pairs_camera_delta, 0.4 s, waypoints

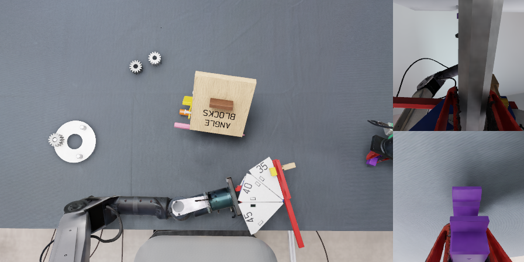R 548 88 941, -12 42 90, 92 40 -7, 20. L 178 168 876, 97 -26 1, -26 -96 11, 24. Camera 995, -1 -11 -99

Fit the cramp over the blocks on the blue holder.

R: position x=+1 y=-3 z=-19 rotation rx=+0.1 ry=-0.1 rz=+0.5 grip=-20 | L: position x=+0 y=+0 z=+0 rotation rx=+0.0 ry=+0.0 rz=+0.0 grip=-24
